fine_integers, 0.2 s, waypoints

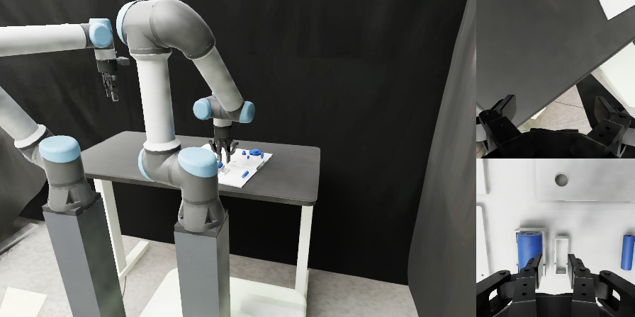R 382 -214 69, 0 0 -100, -18 -98 0, 28. L 330 253 326, 2 1 -100, -67 -74 -3, 85. Camera -807 -576 585, 90 22 -38, 24 -97 -1
38172,-21405,6881,31252,-2826,0,2807,33032,25321,32640,-29137,11145,-259,8496

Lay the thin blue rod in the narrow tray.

37497,-23722,6854,31263,-2697,-5,2806,33031,25323,32636,-29137,11145,-258,8500
